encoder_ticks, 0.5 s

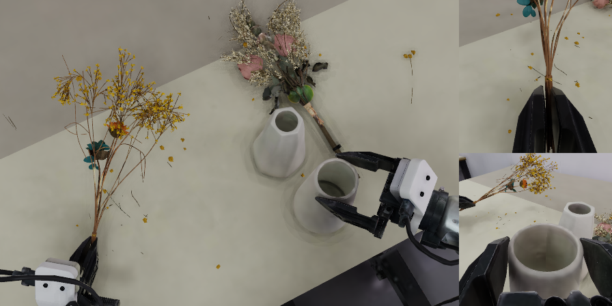R joints 9 -37 -32 -40 43 36 38, 252 -161 158, 76 61 -20, 62 -78 -2, 58. L joints -18 31 8 -5 -15 30 -42, 340 152 67, 73 -58 -36, -61 -79 3, 4. Camera 147 41 841, 27 -14 -95, -46 -89 0
2148,1622,1687,1588,2539,2461,2475,58,1842,2395,2140,1989,1875,2388,1567,4

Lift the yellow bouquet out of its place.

1978,1653,1910,1510,2512,2557,2302,18,1805,2330,2163,1946,1822,2327,1562,0
